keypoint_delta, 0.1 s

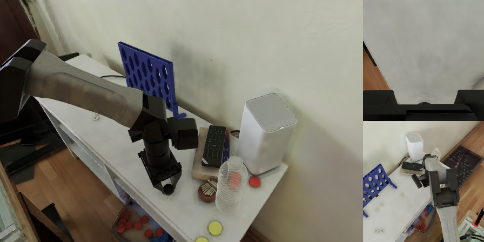R -63 548 311, -4 100 9, 89 0 45, 27. Camera 585, -3 69 72, 100 5 0

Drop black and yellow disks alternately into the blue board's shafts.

R488435517535498553526485534
